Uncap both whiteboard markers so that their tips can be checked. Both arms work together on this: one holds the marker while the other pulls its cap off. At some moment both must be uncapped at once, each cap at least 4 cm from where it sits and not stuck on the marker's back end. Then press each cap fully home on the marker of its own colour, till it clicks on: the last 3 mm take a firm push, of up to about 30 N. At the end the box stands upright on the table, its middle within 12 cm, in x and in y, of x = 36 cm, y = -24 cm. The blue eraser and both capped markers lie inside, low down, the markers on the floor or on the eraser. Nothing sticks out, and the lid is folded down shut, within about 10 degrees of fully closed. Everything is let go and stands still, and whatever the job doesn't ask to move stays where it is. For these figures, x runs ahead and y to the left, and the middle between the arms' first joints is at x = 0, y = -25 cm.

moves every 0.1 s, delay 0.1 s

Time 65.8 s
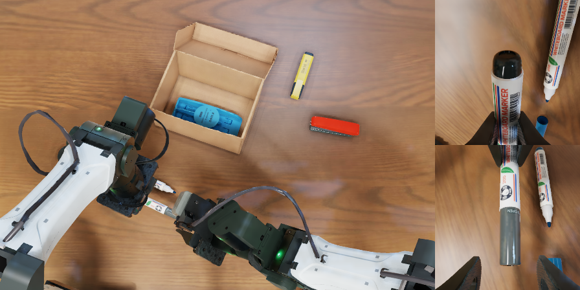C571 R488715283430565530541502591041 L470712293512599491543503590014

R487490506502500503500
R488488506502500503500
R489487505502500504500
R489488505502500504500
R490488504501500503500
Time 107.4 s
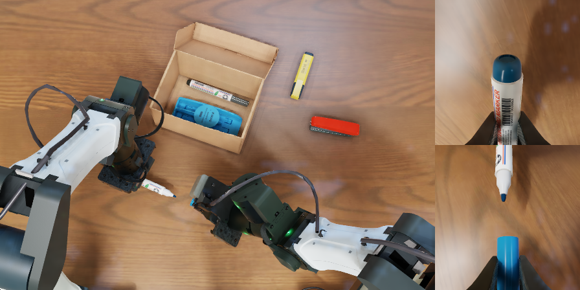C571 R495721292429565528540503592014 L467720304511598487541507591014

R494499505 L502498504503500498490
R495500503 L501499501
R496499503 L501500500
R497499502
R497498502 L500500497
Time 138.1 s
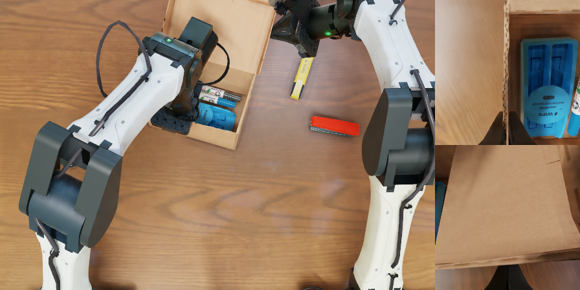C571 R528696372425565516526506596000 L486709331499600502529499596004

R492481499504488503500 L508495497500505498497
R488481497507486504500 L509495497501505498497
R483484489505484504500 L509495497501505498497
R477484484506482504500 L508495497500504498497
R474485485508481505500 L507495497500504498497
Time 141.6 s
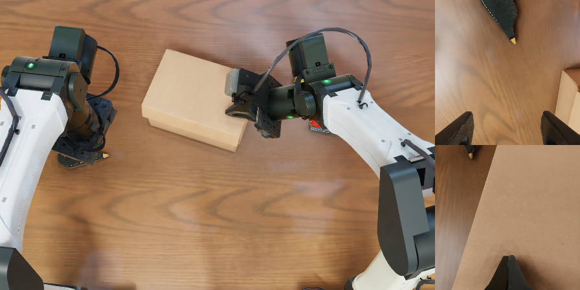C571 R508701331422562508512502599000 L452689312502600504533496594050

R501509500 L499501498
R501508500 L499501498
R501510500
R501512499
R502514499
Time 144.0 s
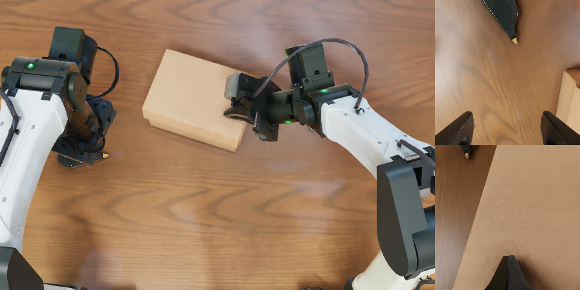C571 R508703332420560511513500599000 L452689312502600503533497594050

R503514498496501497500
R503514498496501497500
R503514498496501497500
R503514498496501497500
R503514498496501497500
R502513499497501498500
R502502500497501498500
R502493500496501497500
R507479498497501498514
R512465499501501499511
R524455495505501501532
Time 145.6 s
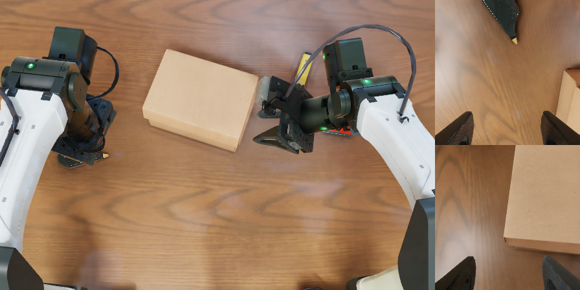C571 R522694321425567504517514598048 L452689312502600503533497594050

R498473508511497505500
R498474509510498505500
R498474509509498505500
R498474509509499505500
R498474510509499505500
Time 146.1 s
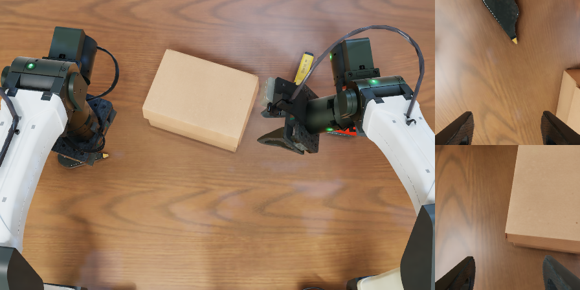C571 R523692321425566504515510598049 L452689312502600503533497594050

R498475510509499505500
R498475510509499505500
R498475510509499505500
R498475510509499505500
R498475510509499505500
R498478508508499504500
R498484505506499503500
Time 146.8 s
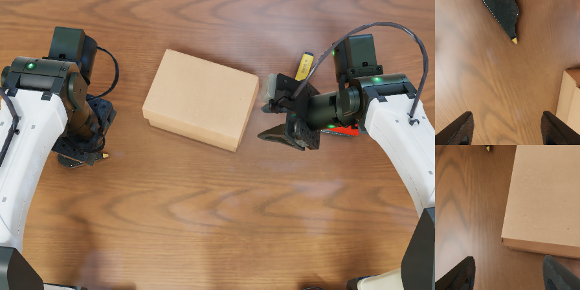C571 R523689322423564507514507599049 L452689312502600503533497594050

R499492503503500502500
R500497502
R500498502
R500498501
hold
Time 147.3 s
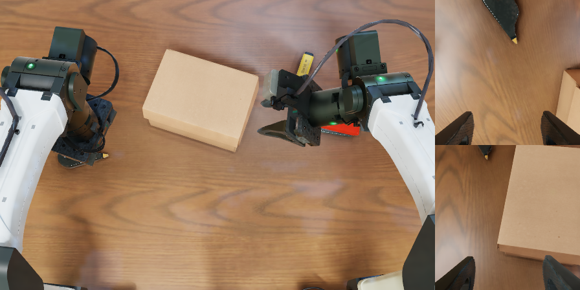C571 R522686323422562508514504599049 L452689312502600503533497594050

hold
hold
hold
hold
hold
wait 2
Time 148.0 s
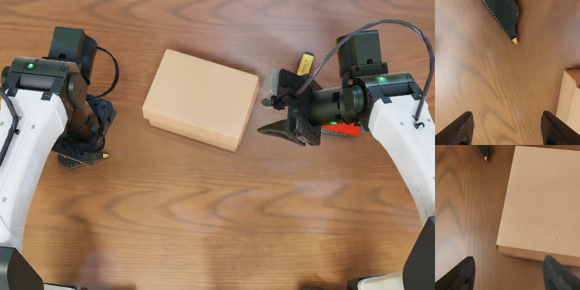C571 R522686323422562509514503599049 L452689312502600503533497594050

hold
hold
hold
hold
hold
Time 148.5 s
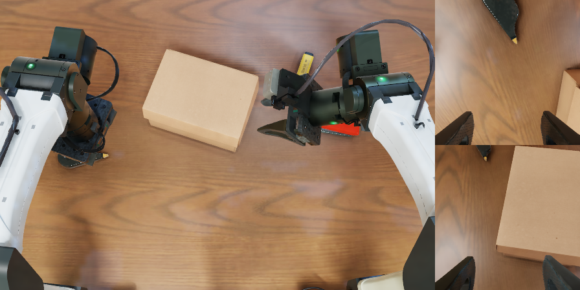C571 R522686323422562509514503599049 L452689312502600503533497594050

hold
hold
hold
hold
hold
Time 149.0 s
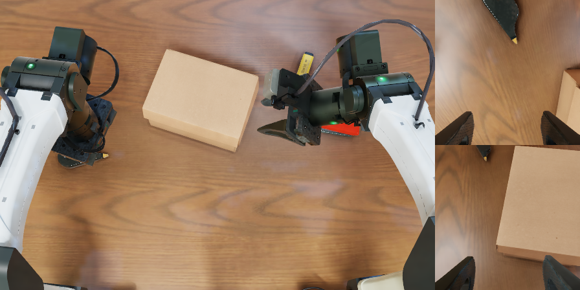C571 R522686323422562509514503599049 L452689312502600503533497594050

done
